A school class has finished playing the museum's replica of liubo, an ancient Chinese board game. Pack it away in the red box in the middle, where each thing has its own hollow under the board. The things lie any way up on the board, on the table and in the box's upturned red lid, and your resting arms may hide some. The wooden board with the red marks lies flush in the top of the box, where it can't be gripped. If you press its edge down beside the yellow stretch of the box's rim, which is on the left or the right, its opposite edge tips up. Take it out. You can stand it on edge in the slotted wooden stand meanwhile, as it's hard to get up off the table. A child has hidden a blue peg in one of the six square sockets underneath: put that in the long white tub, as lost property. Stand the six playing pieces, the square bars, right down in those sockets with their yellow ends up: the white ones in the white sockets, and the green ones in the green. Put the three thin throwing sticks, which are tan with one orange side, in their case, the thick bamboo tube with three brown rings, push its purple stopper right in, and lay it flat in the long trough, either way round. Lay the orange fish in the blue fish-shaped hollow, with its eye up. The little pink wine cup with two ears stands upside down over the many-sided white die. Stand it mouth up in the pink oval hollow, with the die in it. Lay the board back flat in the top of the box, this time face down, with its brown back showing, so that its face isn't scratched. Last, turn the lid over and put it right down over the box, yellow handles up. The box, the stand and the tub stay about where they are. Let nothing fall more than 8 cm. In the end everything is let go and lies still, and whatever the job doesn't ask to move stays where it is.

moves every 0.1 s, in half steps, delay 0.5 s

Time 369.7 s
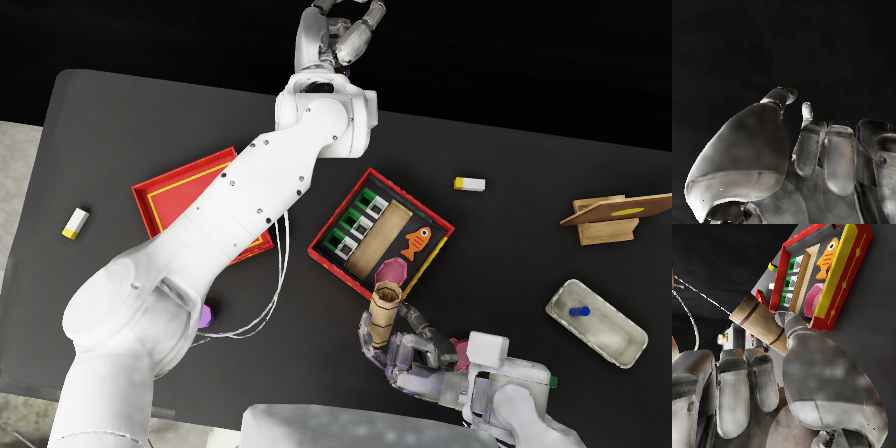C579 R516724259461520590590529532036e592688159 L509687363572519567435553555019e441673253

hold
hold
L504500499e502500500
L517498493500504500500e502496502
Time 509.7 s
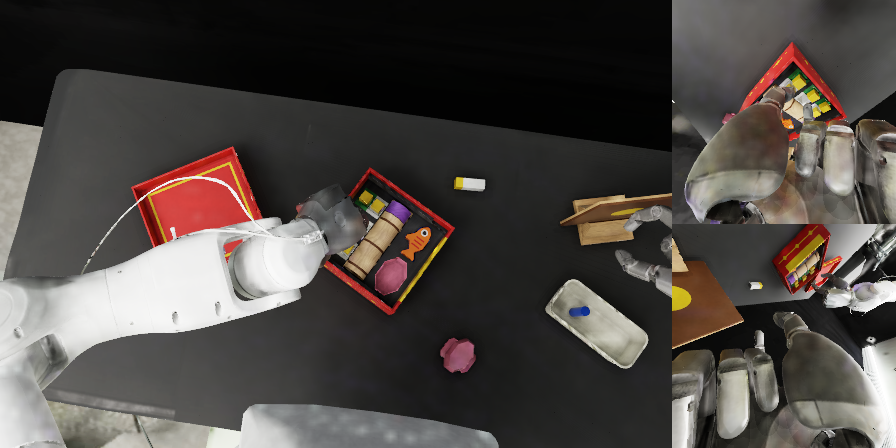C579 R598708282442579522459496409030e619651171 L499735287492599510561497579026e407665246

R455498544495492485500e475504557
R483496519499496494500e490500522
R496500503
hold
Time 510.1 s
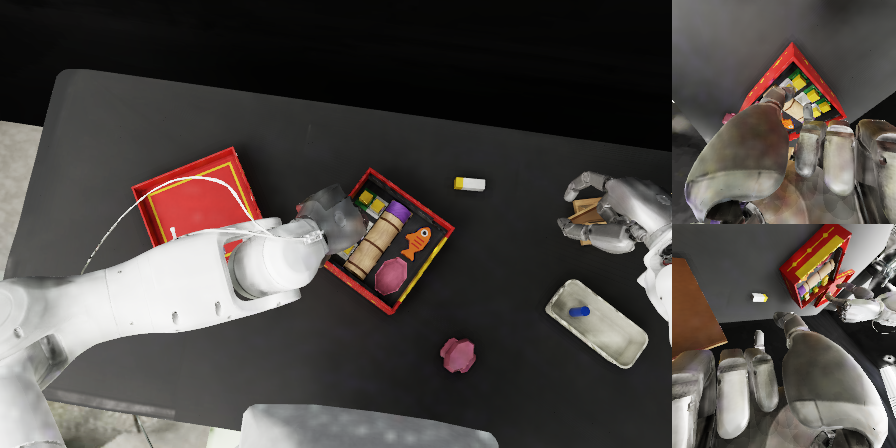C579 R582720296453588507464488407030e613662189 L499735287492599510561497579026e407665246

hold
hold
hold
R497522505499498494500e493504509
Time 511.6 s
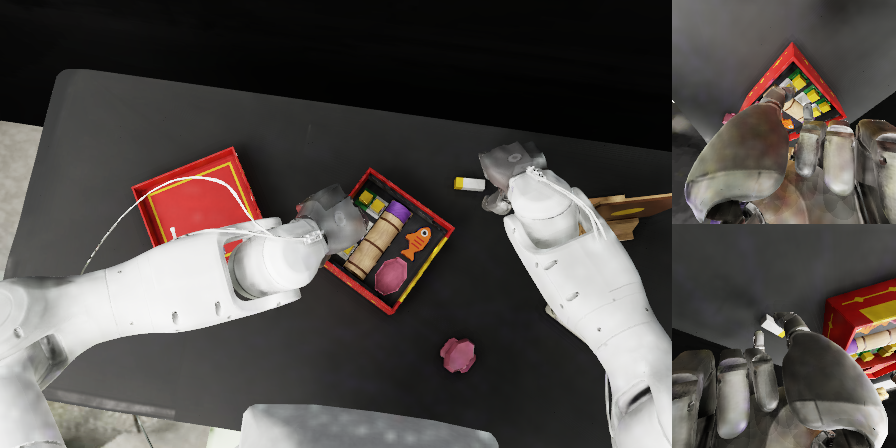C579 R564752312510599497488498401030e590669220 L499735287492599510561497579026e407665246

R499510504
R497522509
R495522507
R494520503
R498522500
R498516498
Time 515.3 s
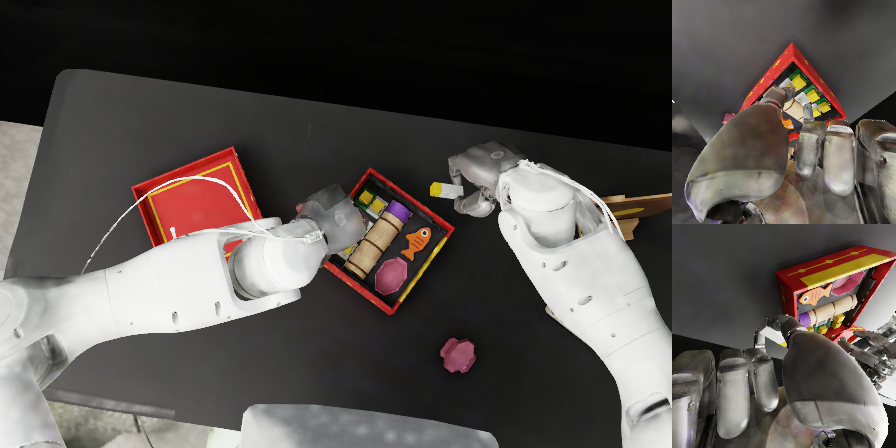C579 R544738304478596485497484401015e593669216 L499735287492599510561497579026e407665246

R497466482500496514490e504504489
R499494496
hold
hold
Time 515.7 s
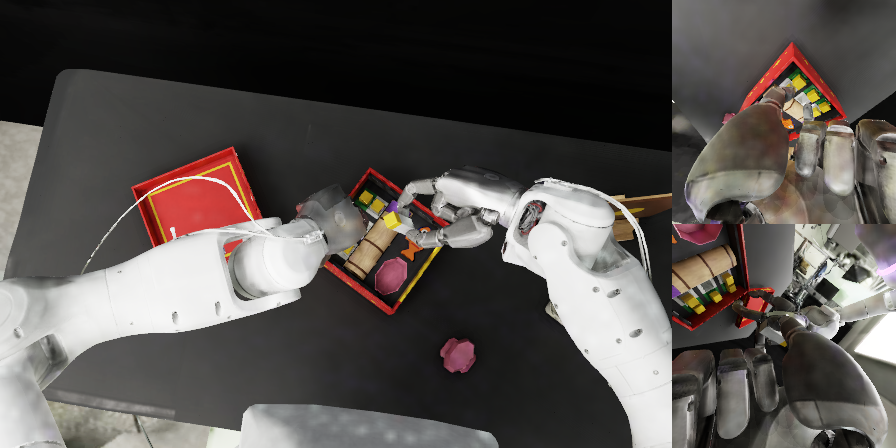C579 R522706285427560467525478406015e598675205 L499735287492599510561497579026e407665246

hold
L503476508501502496500e494490501
L514412522508506486500e481462505
L525338528514514475500e466430506
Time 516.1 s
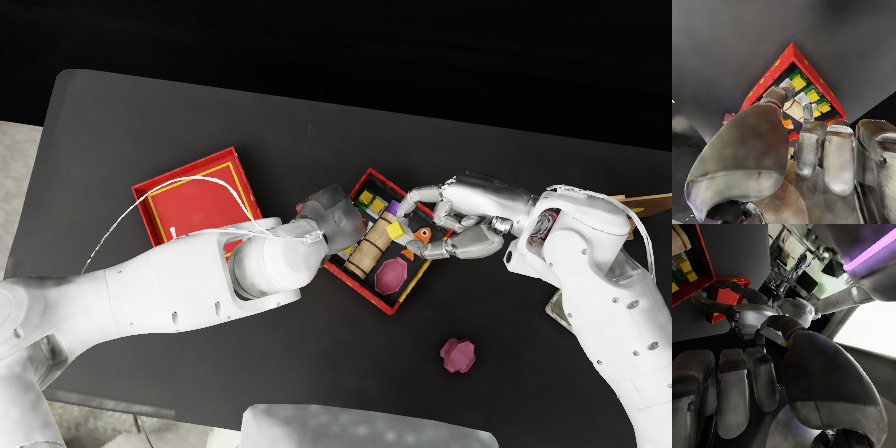C579 R521698281422551464531480407015e599676202 L499735287492599510561497579026e407664246

L527292518519520470500e455414499
L520288497522522474500e456414489
L513322480521520478500e460430482
L507388481514514485500e475456486
L501458492505506495500e491482493
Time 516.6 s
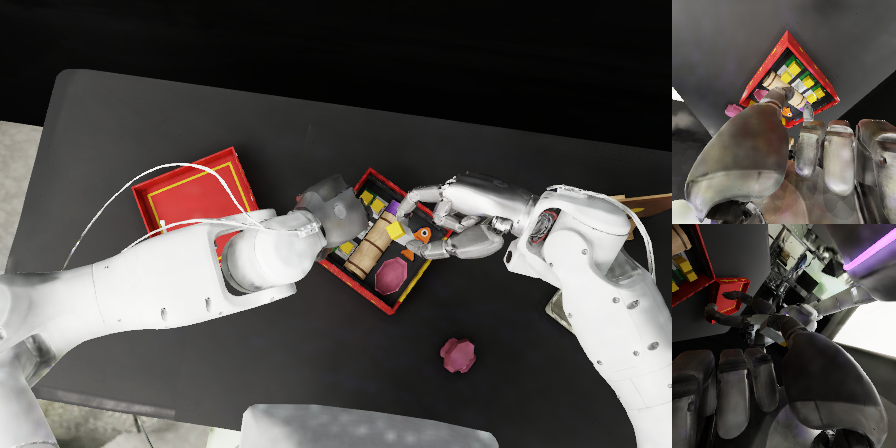C579 R521698281422551464530480407015e599676202 L501722290500599514564489576026e404659246

L500494498
hold
hold
hold
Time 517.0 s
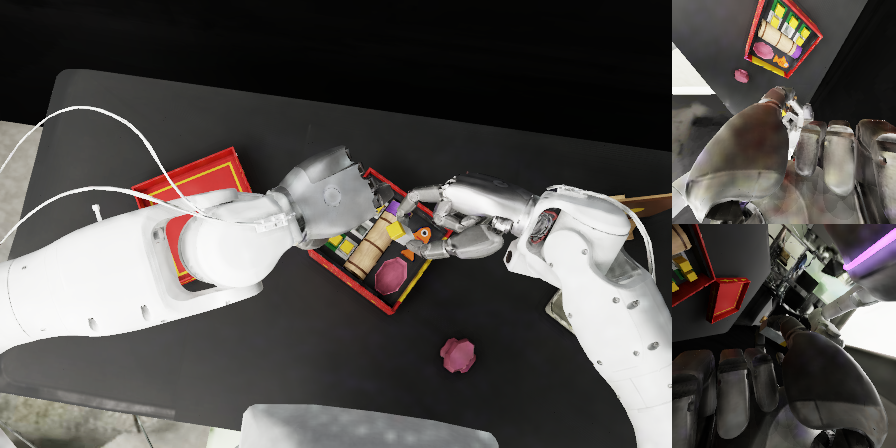C579 R521698281422551464530480407015e599676202 L505683288520594526570468563026e396644244

L514504489495510497500e505500505
L542510471486532488500e515504514
L557512456483546481500e521506519
L542508462487538484500e519506515
L517502483495516495500e509502507
L503502495
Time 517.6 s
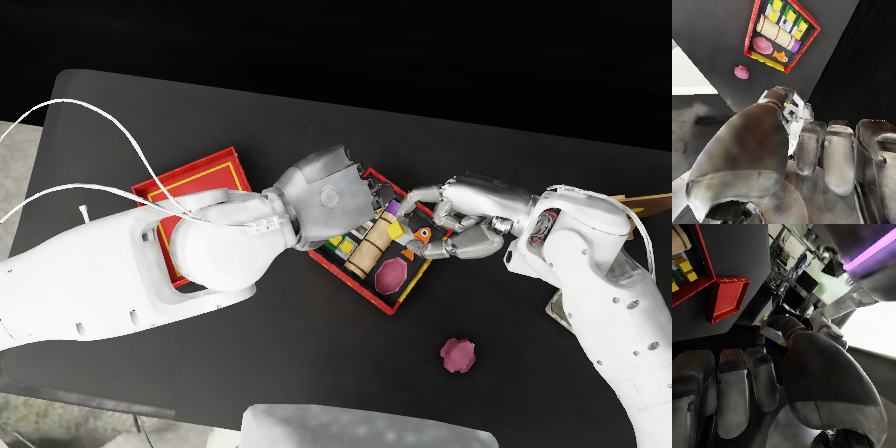C579 R521698281422551464530480407015e599676202 L506680287523594526572466561026e395642244

hold
hold
hold
L502506502500500500509
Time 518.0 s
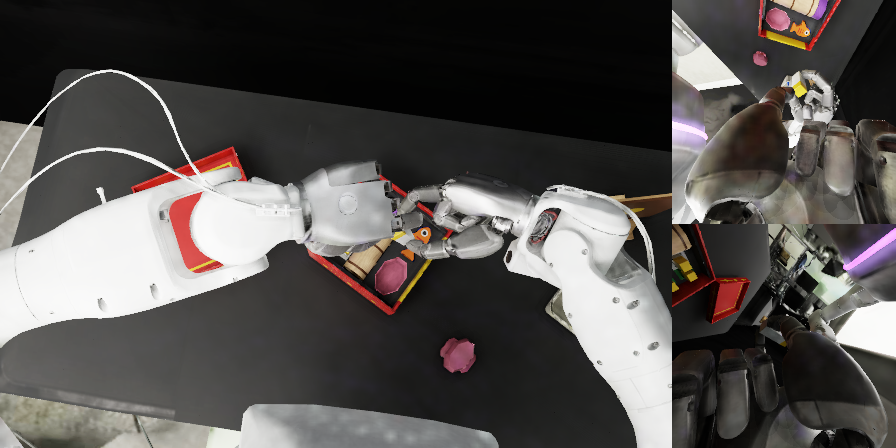C579 R521698281422551464530480407015e599676202 L514682280536593509582463545026e398643247

L505510503500500498509
L504510501500502498505
L504510501
L504510501
L504510499
L504508499
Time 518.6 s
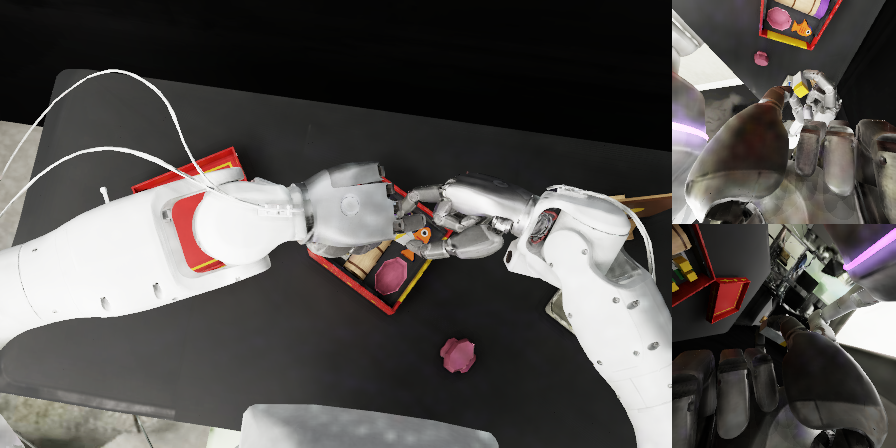C579 R521698281422551464530480407015e599676202 L515683280537593509582463545031e399643247

L502506502
L502504502
L502504500
L502506500
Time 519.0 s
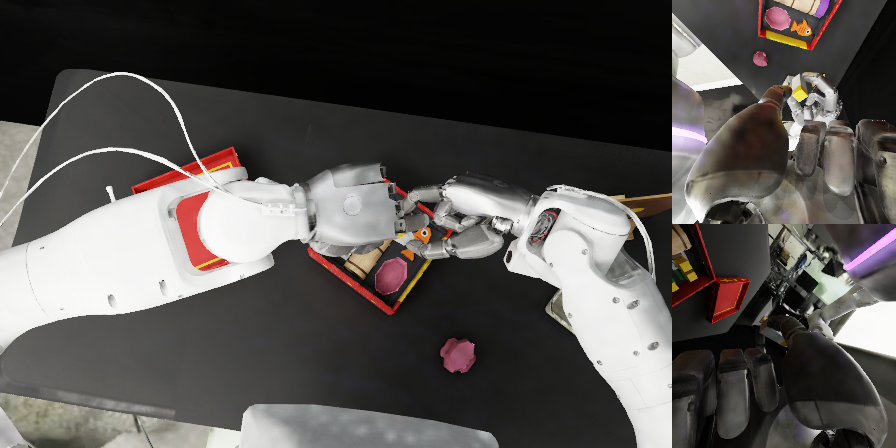C579 R521698281422551464530480407015e599676202 L516685281537592508582463544034e400644248

L502506502
L502506502
L502506500
L504506499
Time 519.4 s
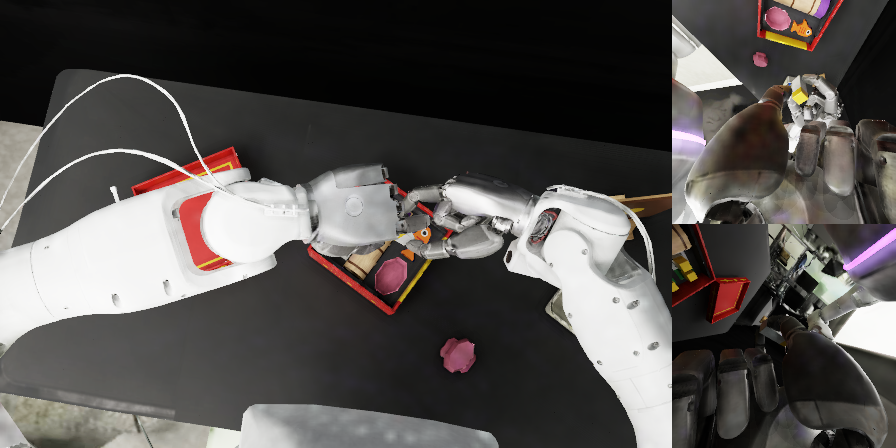C579 R521698281422551464530480407015e599676202 L516686281537592508582463544034e400645248

L504506501
L502506502
L502506502
L502504502
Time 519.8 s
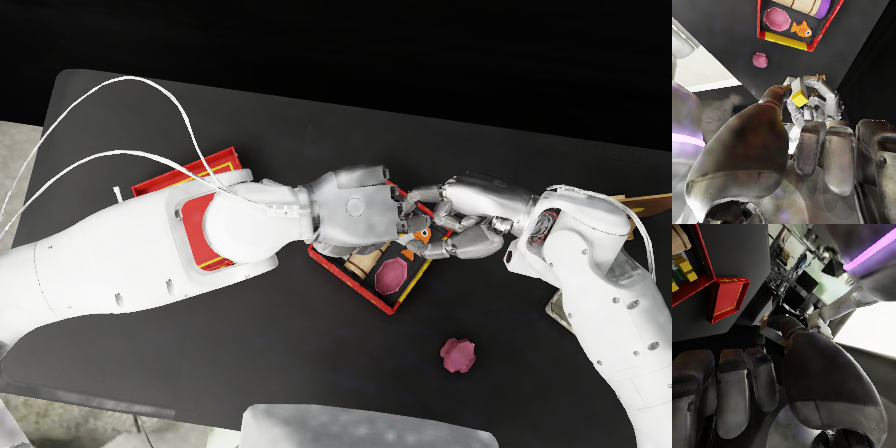C579 R521698281422551464530480407015e599676202 L516687281537592508582463544034e401645248

L502502500502500500465
L502500500502500500465
L500500500500500500487
L500500500500500500487
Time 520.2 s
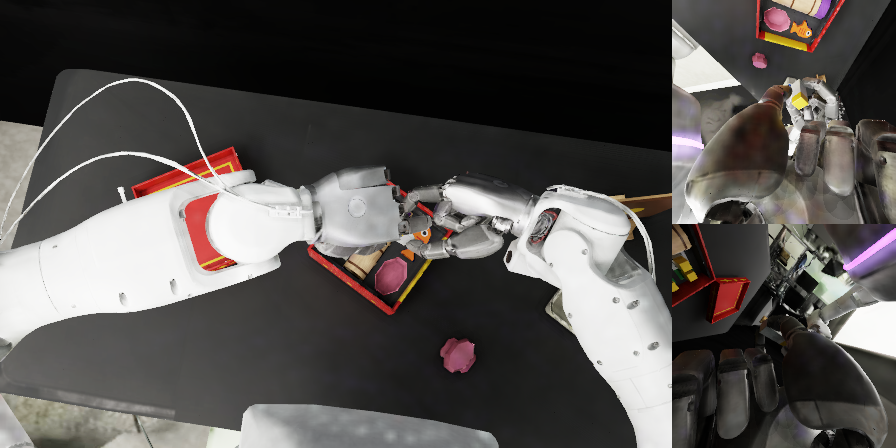C579 R521698281422551464530480407015e599676202 L517689281537592508582463544034e401646248

L500500500500500500487
hold
hold
hold
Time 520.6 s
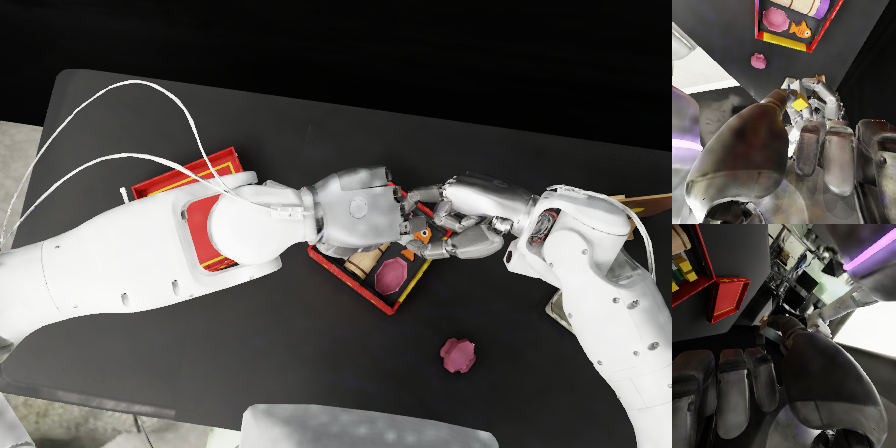C579 R521698281422551464530480407015e599676202 L517689281537592509582463544015e401646249

hold
R500500500500500500520
R500500500500500500520
R500500500500500500516
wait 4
R505498503
R509496505
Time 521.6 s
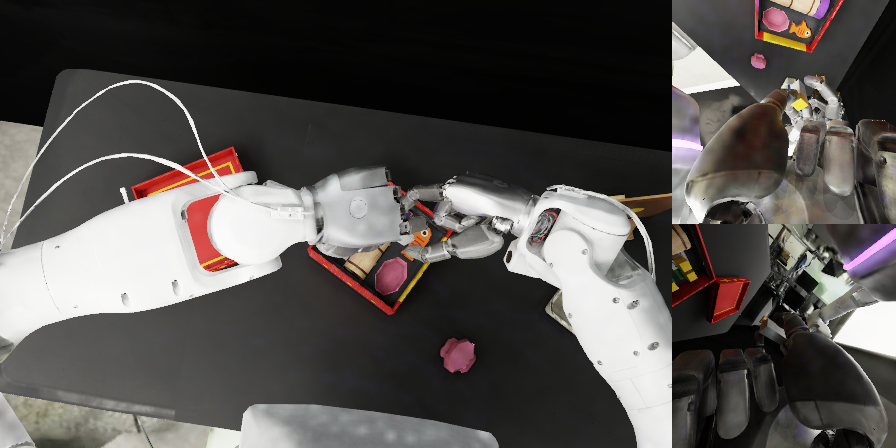C579 R521698281422551464530480407030e599676202 L517689281537592509582463544015e401646249

R511494504
R509494503
R507494503
R507494503
R507494503
R507494503
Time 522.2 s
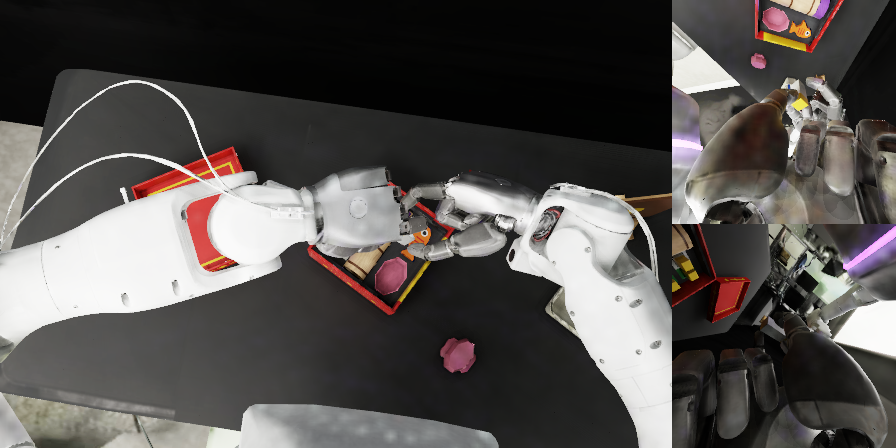C579 R522697282422551464530480407030e599676202 L517689281537592509582463544015e401646249

R507496503
R506496501
R504496501
R504496501
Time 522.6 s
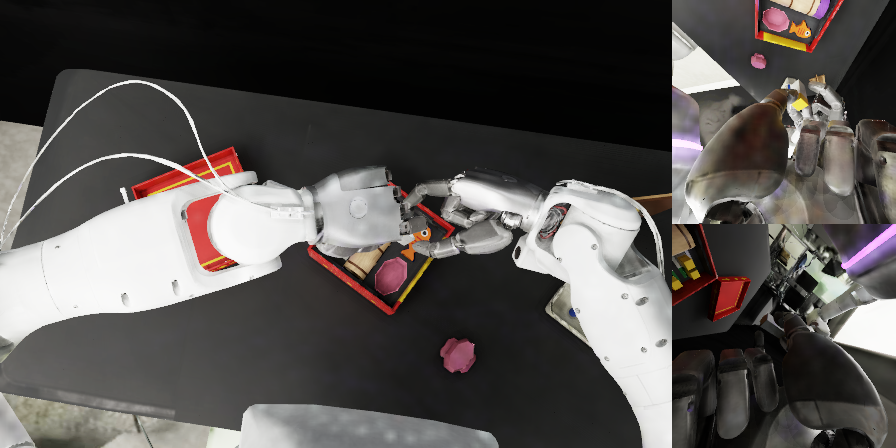C579 R524696282422551464530480407030e600675202 L517689281537592509582463544015e401646249

R505496503
R505496503
R504496501
R506496501
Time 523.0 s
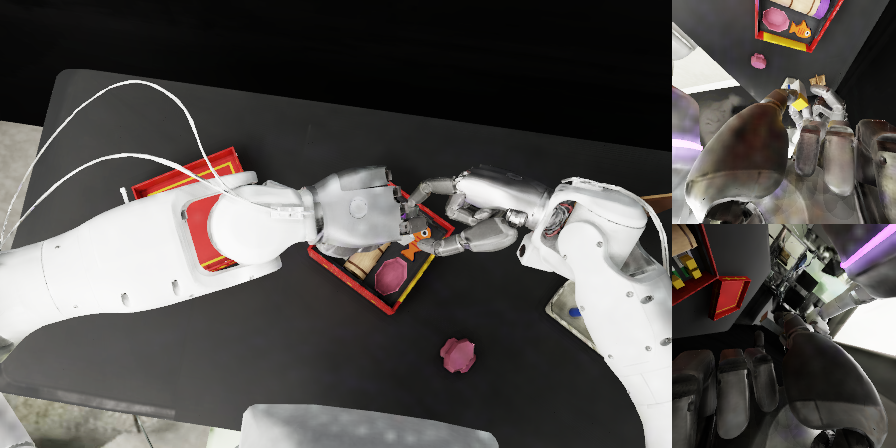C579 R525696283422551464530480407030e600674202 L517689281537592509582463544015e401646249

R506494501
R504496501
hold
hold
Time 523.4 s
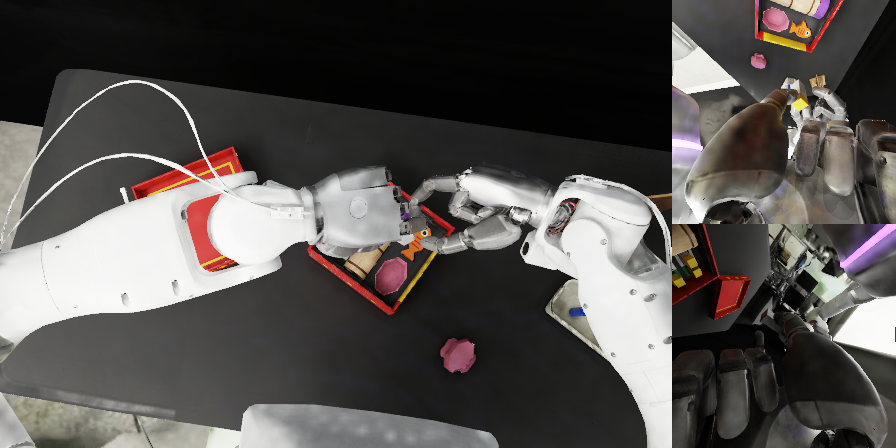C579 R526695283422551464530480407030e600674203 L517689281537592509582463544015e401646249

hold
hold
R521506503500506500500e506500489
R577526509502526498500e527498455
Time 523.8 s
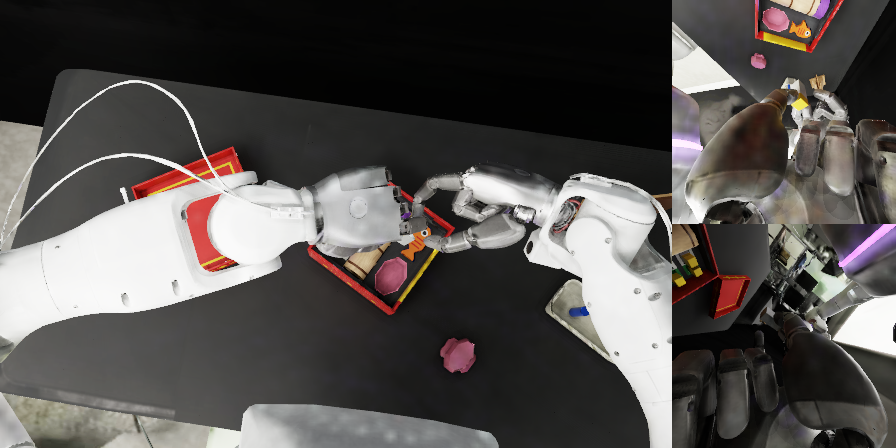C579 R527694284422551464530480407030e601673201 L517689281537592509582463544015e401646249

R646548512505548491500e548488413
R701558500507562481500e559470384
R728548481509564472500e562446376
R728528467510560464500e556424385
R697506464510548462500e543414409
R645490469508532466500e530422440
R584486482507516479500e517448469
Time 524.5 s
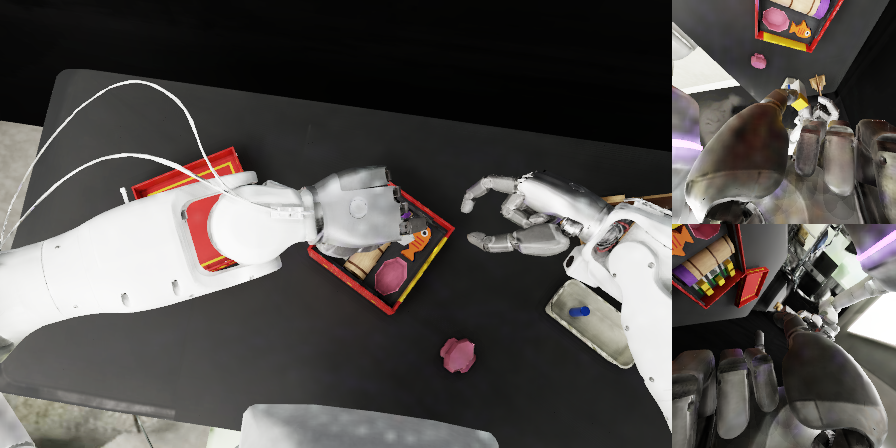C579 R549701286418555486505483402030e607671190 L517689281537592509582463544015e401646249

R529496493501506492500e506480489
R504500499
hold
hold
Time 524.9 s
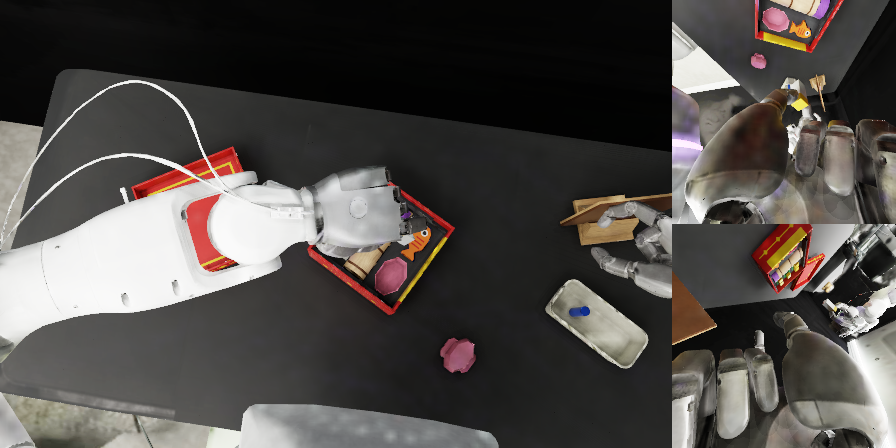C579 R593704281435573521464496407030e617658169 L517689281537592509582463544015e401646249

hold
L500522510499494504490e507508503
L496576537493476517490e526532512
L490638559489458532490e547562516
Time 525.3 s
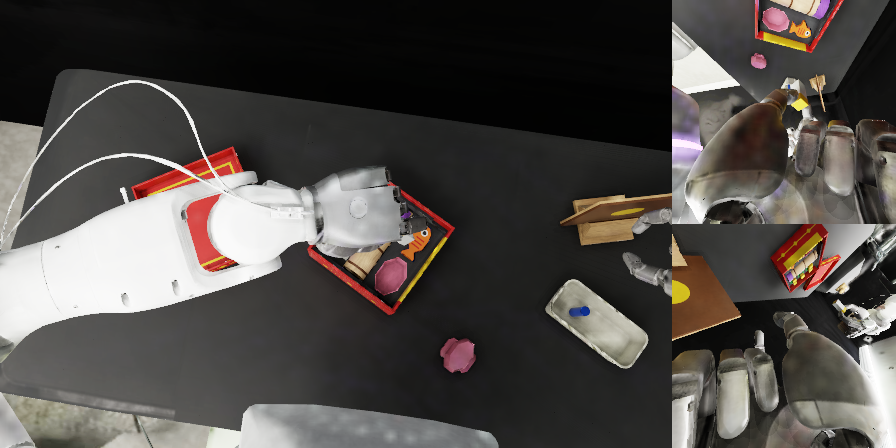C579 R600703279442577525459499409030e619652166 L517689281537592509582463544015e402646249

L481678554491450542490e561582512
L469686534494450546490e565590501
L466658512495460541490e556580493
L475598498496476527490e537552492
L493536495497492509490e513520496
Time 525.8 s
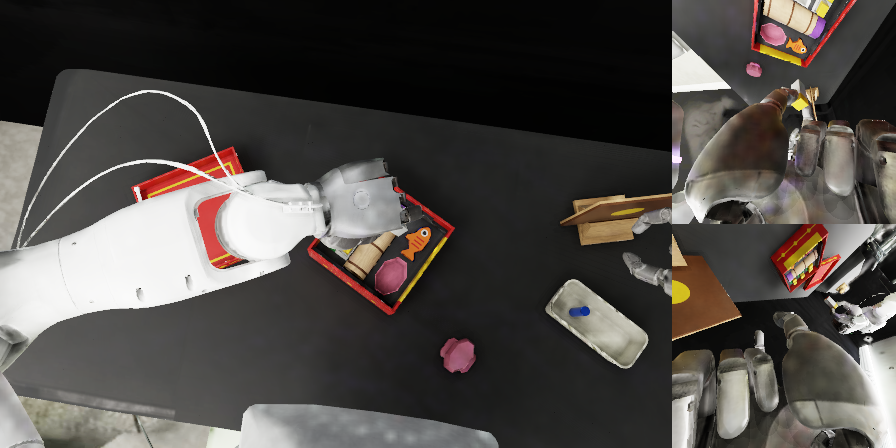C579 R600703279442577525459499409030e619652166 L516700287527596511578472555015e405651250

L500506498
hold
hold
hold
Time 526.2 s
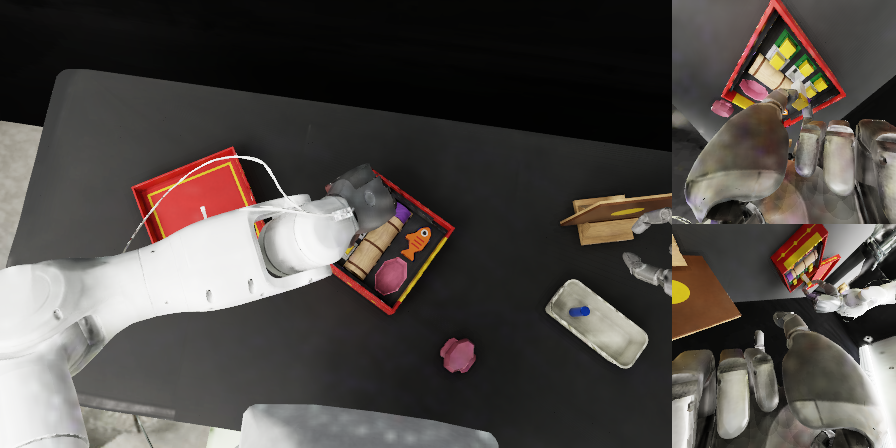C579 R600703279442577525459499409030e619652166 L509734294493599510561496579015e416666250

L502502500500498502490
L504504497500496502490
L502508498
L500512500
L500510500
L502510498
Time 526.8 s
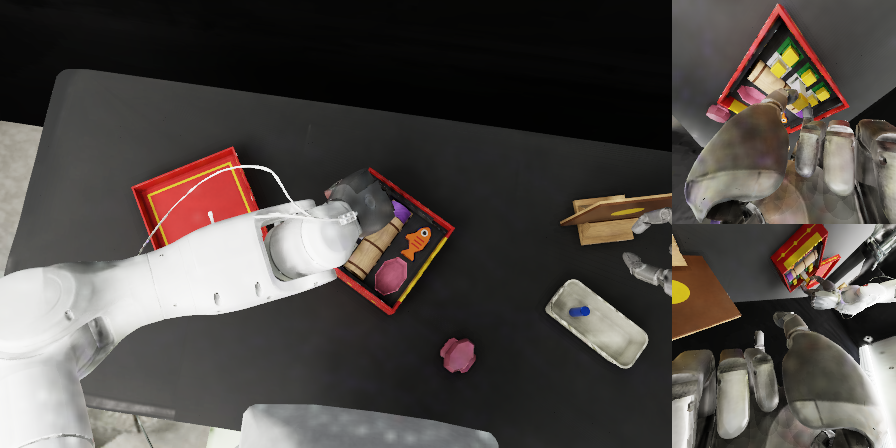C579 R600703279442577525459499409030e619652166 L509737293491599509559498581015e418669250

L502510500
L500510500
L500508500
L500508500
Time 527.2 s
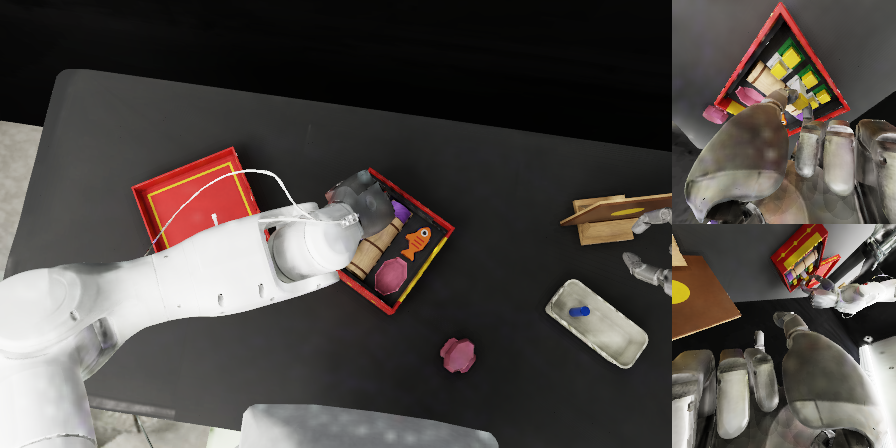C579 R600703279442577525459499409030e619652166 L509739293490599509558498582015e419669250

L500508500
L500504500
L500504500
L500506500
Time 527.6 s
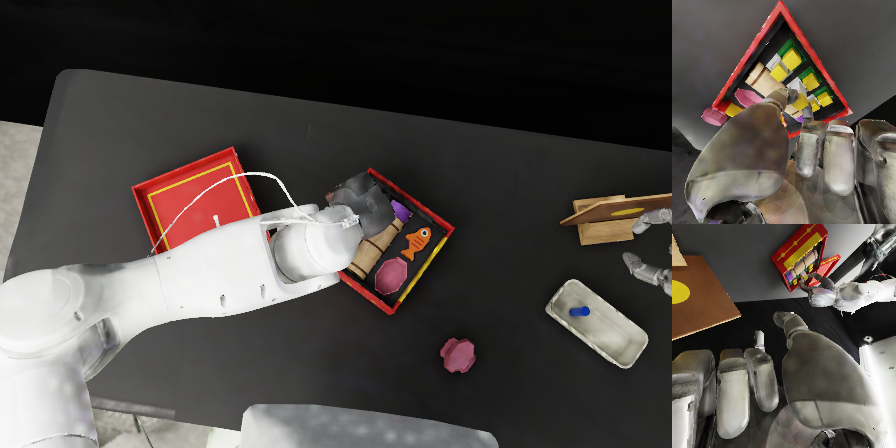C579 R600703279442577525459499409030e619652166 L509741293490599509558498581015e419670250

L500506500
L500506500
L500508500
L500508500
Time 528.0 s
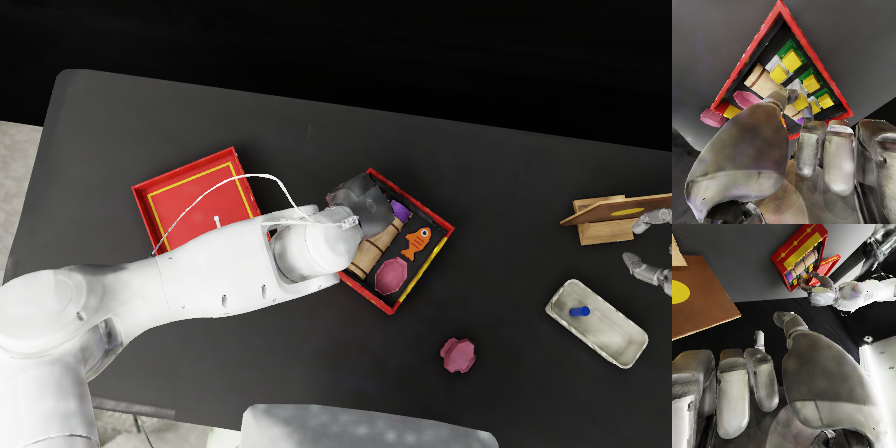C579 R600703279442577525459499409030e619652166 L509742293490599509558498581015e420670249

L500506500
L500506500
L500506500
hold
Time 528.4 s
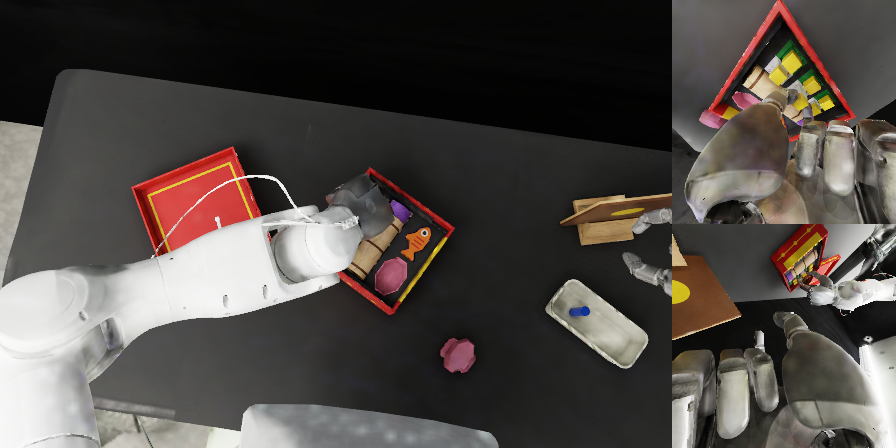C579 R600703279442577525459499409030e619652166 L509743293490599509558498581015e420671249

hold
hold
hold
L500498500500500502515
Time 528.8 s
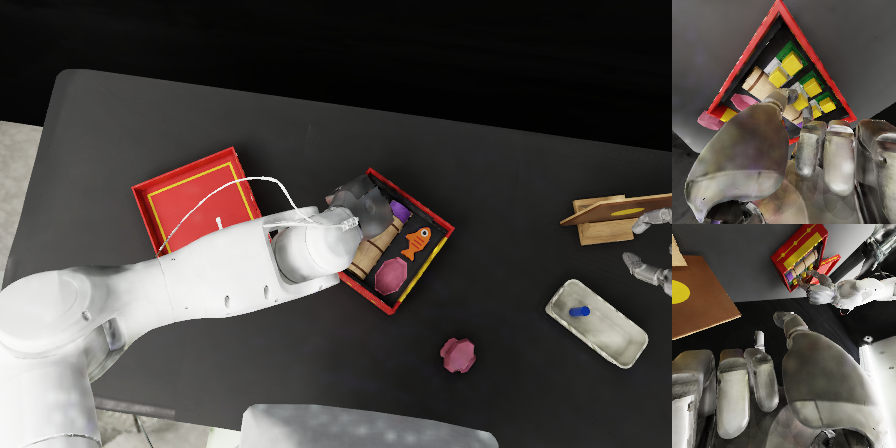C579 R600703279442577525459499409030e619652166 L509745293490599509558498581015e420671249

L500496500500500502515
L500496500500500500513
hold
L500488500
L500476500
L498470502
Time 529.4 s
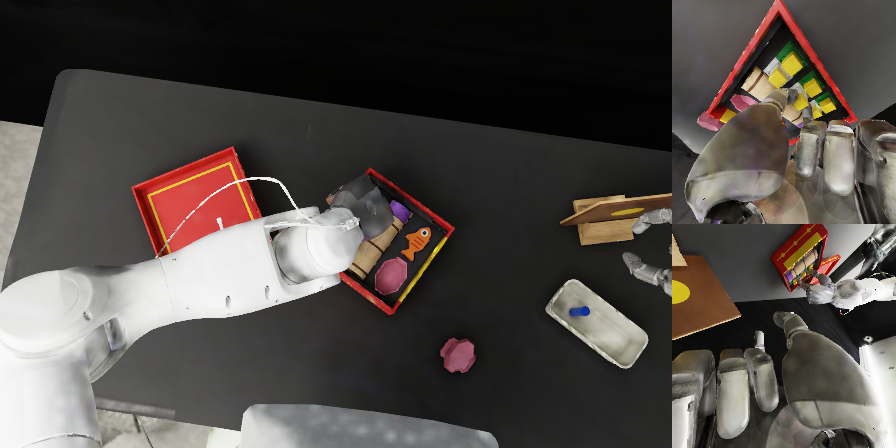C579 R600703279442577525459499409030e619652166 L509745293490599509558499581019e421671249

L498480502
L500480502
L500474500
L498470502
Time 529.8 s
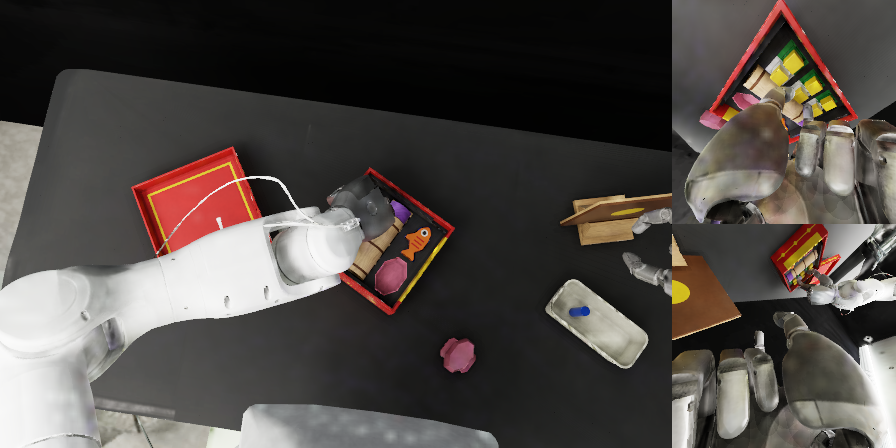C579 R600703279442577525459499409030e619652166 L509743293490599509558499581025e420671249

L498472502
L500472502
L500482502
L498494502
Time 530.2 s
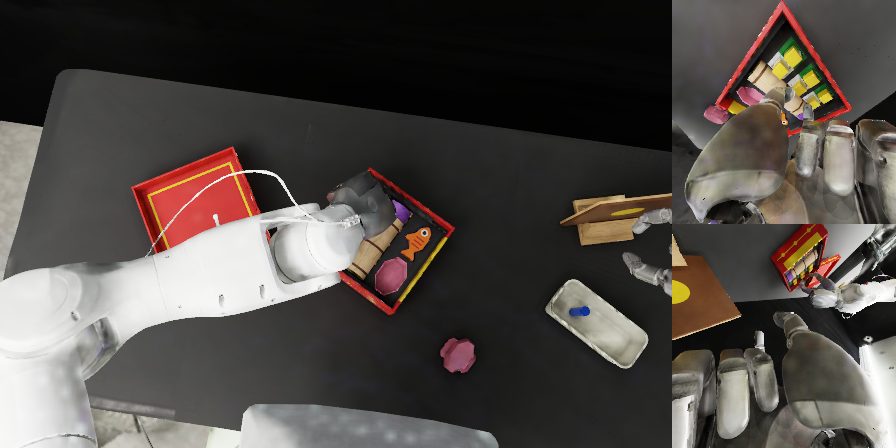C579 R600703279442577525459499409030e619652166 L509738293490599509558499581025e419669250

hold
hold
hold
hold
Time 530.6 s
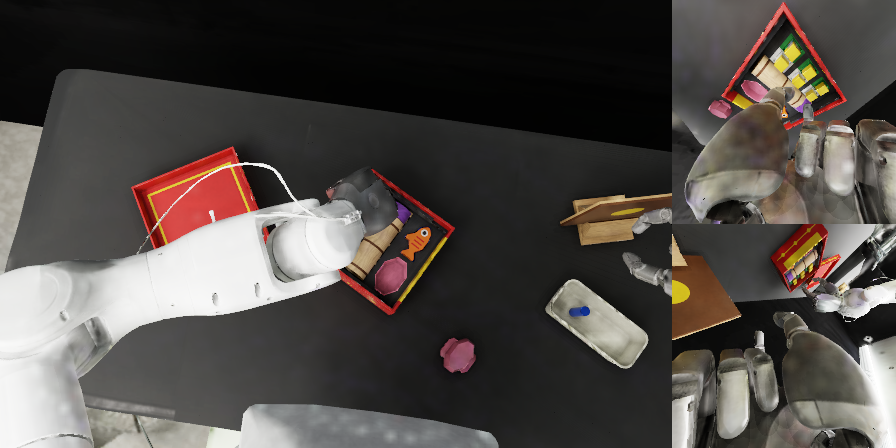C579 R600703279442577525459499409030e619652166 L509733293490599509558499581025e418667250

L500500500498498498500e498502498
L498502498495496495500e495508493
L491506495490492491500e487514486
L485508492484490487500e480520479
L478510492479486483500e475524470
L471512495476482480500e470526465
L463512496476480478500e464528457
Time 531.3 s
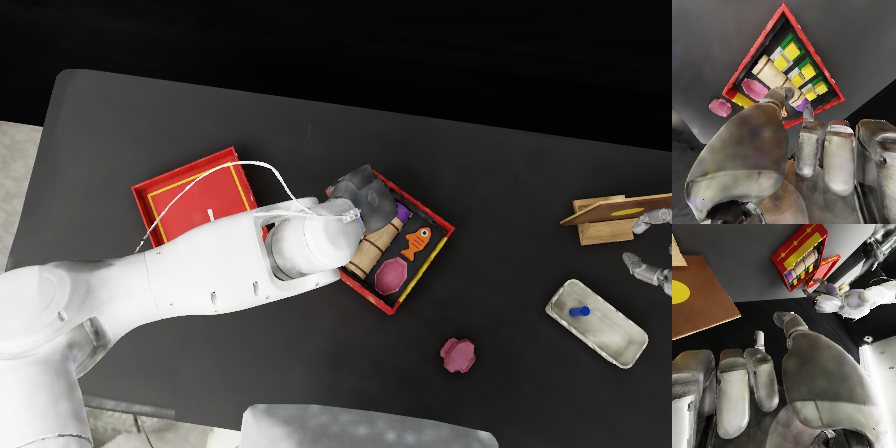C579 R600703279442577525459499409030e619652166 L509732293491599508557499582025e417668250

L449512500476476476500e461526450
L438510503475474474500e456522443
L424508507477472473500e453518439
L411504511482470475500e452512435
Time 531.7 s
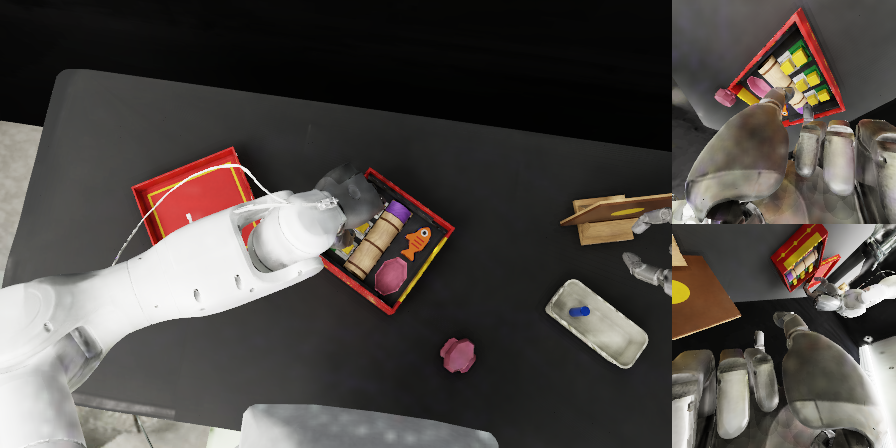C579 R600703279442577525459499409030e619652166 L506733292502600495550504587025e413672245

L401500515484470476500e452504435
L391496515486470478500e452496435
L381488516492470479500e452488435
L377482517497472482500e453480439
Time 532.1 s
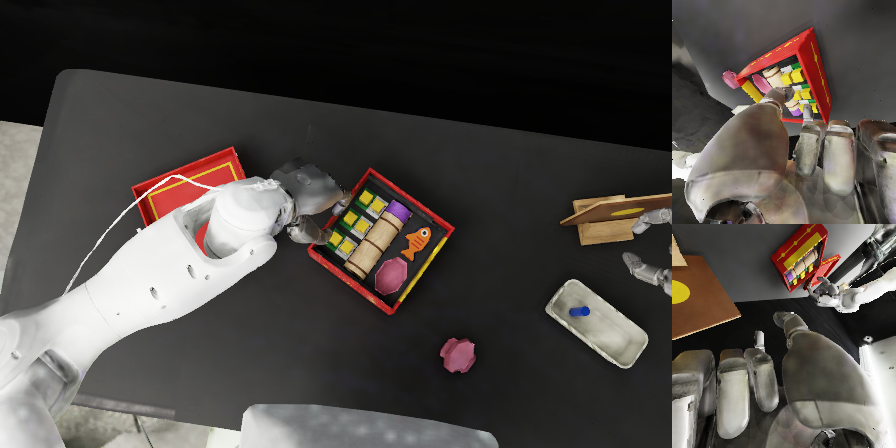C579 R600703279442577525459499409030e619652166 L492734293526594479532512594025e403677232

L379474515500474486500e456472445
L381464514502478487500e459466450
L389456513504482489500e464462457
L399450515509484490500e467460463
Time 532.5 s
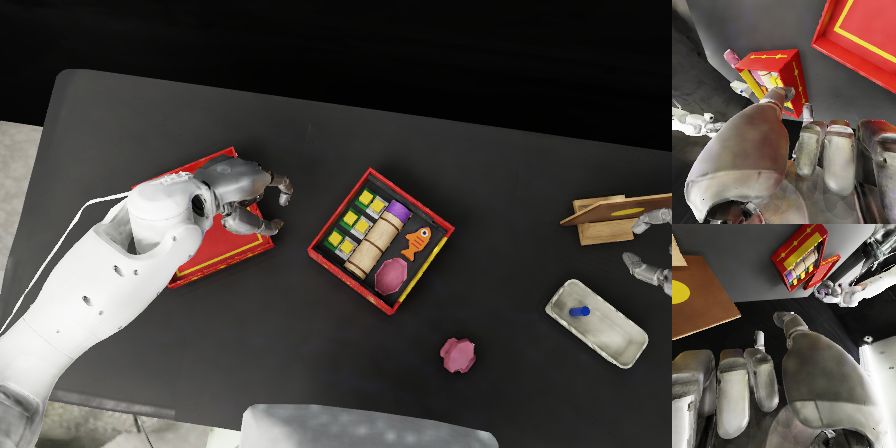C579 R600703279442577525459499409030e619652166 L473733297545586478515516597025e394677221

L411446513511488494500e473460470
L425444513510490496500e476460478
L439444512510494496500e481462483
L451448510510496496500e484466489
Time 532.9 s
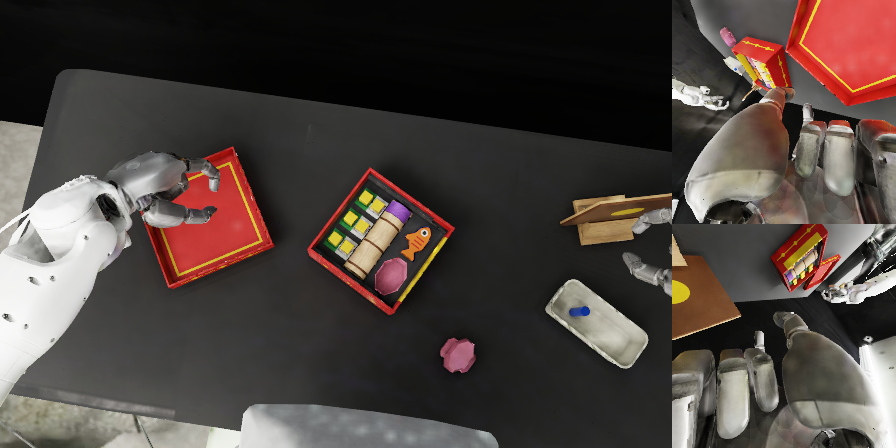C579 R600703279442577525459499409030e619652166 L448725301558581489499515599025e385671209

L465454508510498496500e488470492
L475464506508500499500e491476495
L483474505e493484497
L492484503502500500500e498490498
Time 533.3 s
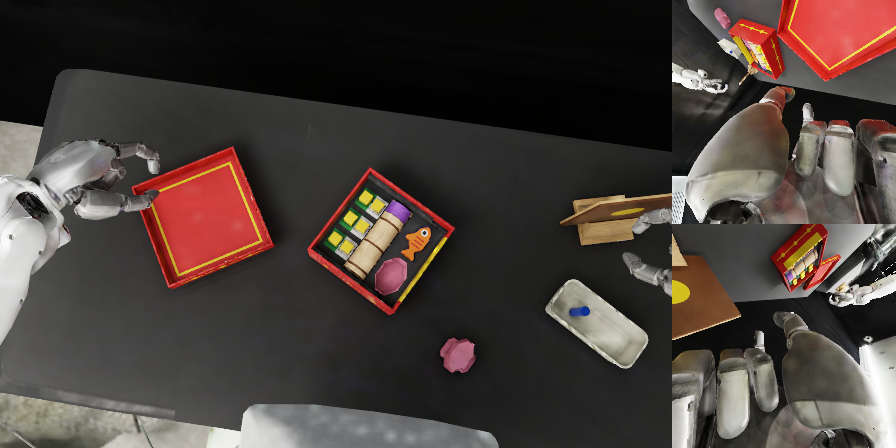C579 R600703279442577525459499409030e619652166 L428711305563578501491506599025e379662203

L498494500e498496498
hold
hold
hold
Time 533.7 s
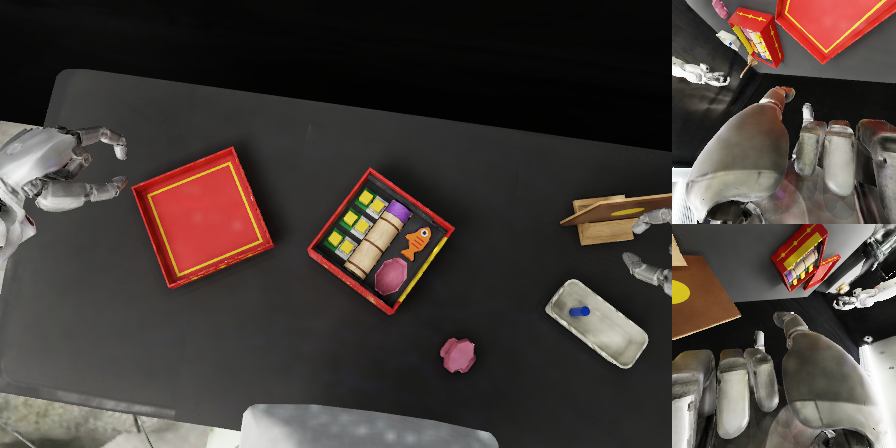C579 R600703279442577525459499409030e619652166 L423703306564577506490501599025e377657202

hold
R498502498500498500500e500500500
R487512496501494496500e501502504
R473526495501488492500e499504508
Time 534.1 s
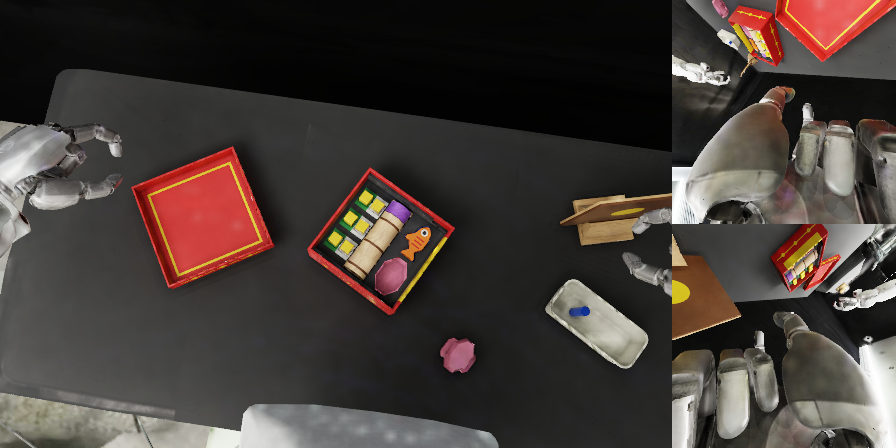C579 R600703279442577525459499409030e619652166 L422702307564577506490500599025e377656202

R460538493500484490500e498508513
R448544491500478486500e499510516
R436550484501472484500e497510521
R430554480503468481500e498510523
R422558473503462479500e498510527
R419558467505458479500e497508529
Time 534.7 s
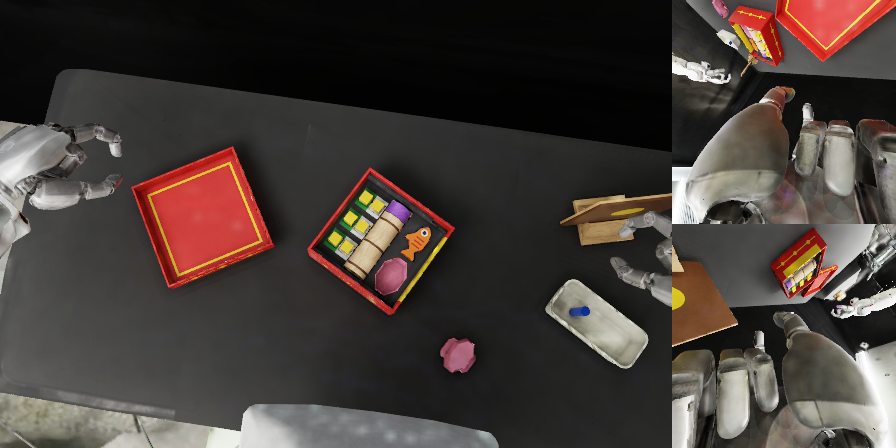C579 R595709278444580521466501406030e619653168 L422702307564577506490500599025e377656202

R421558463505456479500e497506531
R421558455505452479500e497504533
R427554450507450481500e498502535
R436550446507450481500e497500533
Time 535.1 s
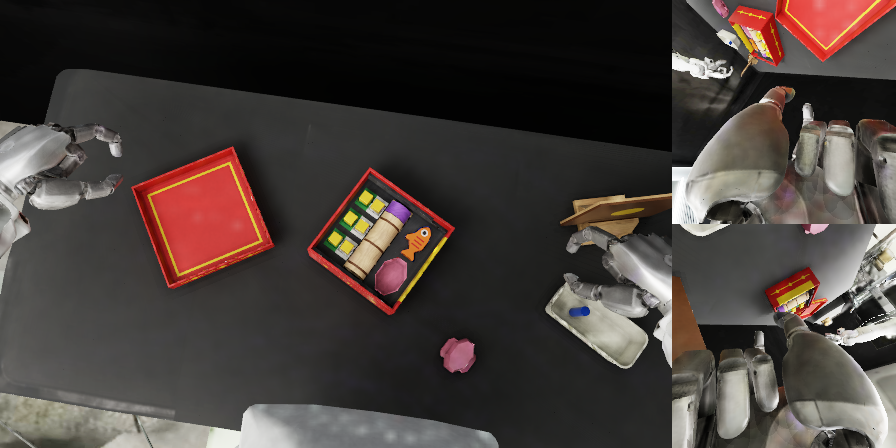C579 R582720274451587510487504401030e618655171 L422702307564577506490500599025e377656202

R446546442507450481500e497498533
R455542441505450483500e497496533
R466538445505454483500e497494531
R475532449506458485500e498492527
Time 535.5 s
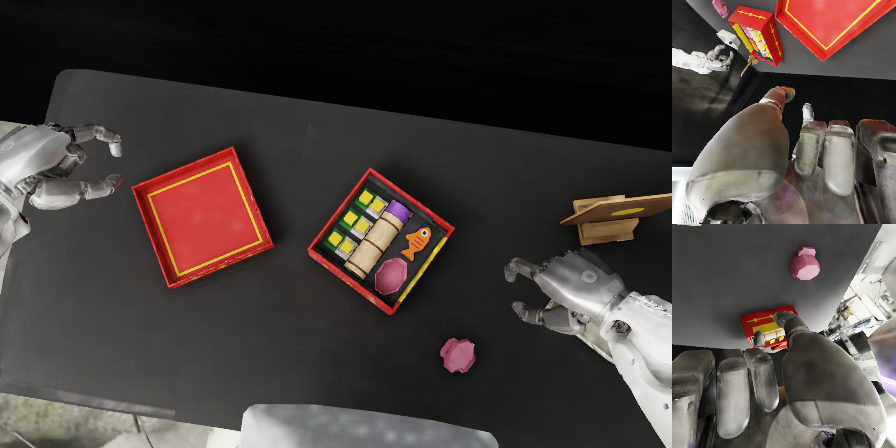C579 R565733264464593498522506403030e618656178 L422702307564577506490500599025e377656202

R484526454504464487500e498492523
R491522461502470489500e499494518
R497516472501478494500e498496513
R499508484502488498500e499496506
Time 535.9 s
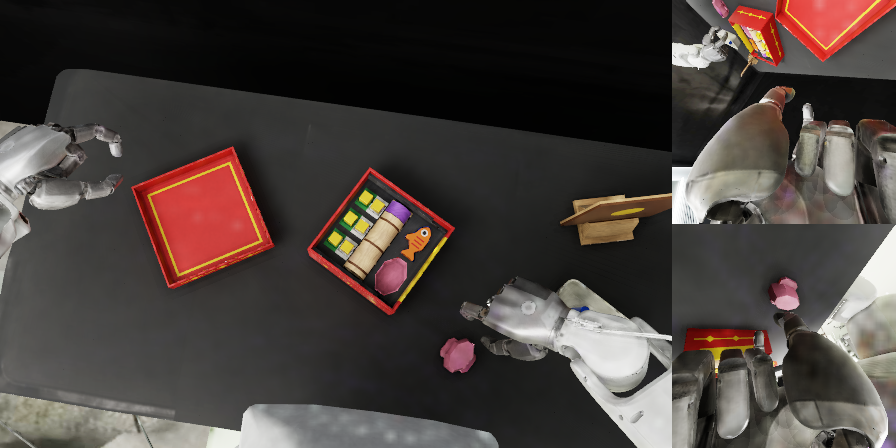C579 R554743251480598491556504418030e617655184 L422702307564577506490500599025e377656202

R499502496e500498502
hold
hold
hold
